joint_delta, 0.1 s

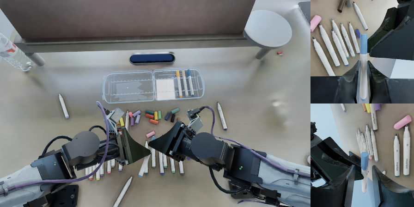R joints 65 75 30 14 6 89, 143 -8 114, 46 73 -51, -21 -47 -86, 30. L joints -58 72 23 25 12 -65, 126 25 111, 28 -87 -40, -20 -47 86, 11. Camera 80 4 646, 35 -3 -94, -5 -100 1

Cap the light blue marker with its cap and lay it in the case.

R500354486313509474501 L514455496409492537489
